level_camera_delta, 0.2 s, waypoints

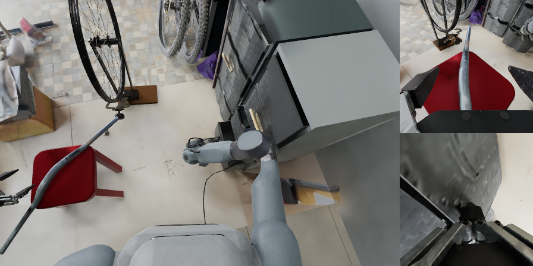R 188 1130 379, 54 65 53, -83 53 18, 0. L -603 809 97, 53 49 70, 83 -13 -54, 101. Camera 1300, 6 94 34, 100 -6 0

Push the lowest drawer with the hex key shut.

R566501525506491479500 L500500500500500500501
